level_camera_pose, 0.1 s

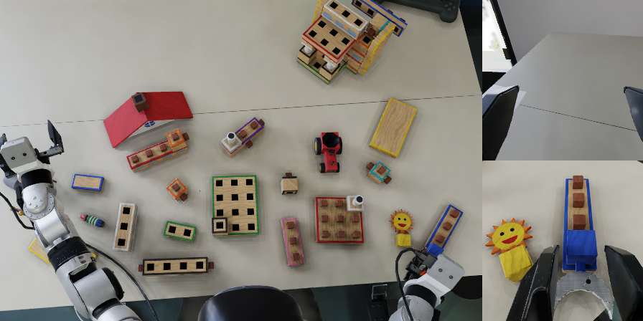R 379 908 99, 51 49 71, 82 -2 -57, 36. L -421 831 333, -36 14 92, 93 5 36, 83. Camera 950, 0 95 31, 100 0 0
R595727275551549571582498443036 L395708333464514592593505536083

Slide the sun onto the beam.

R591724271547552571584498446037
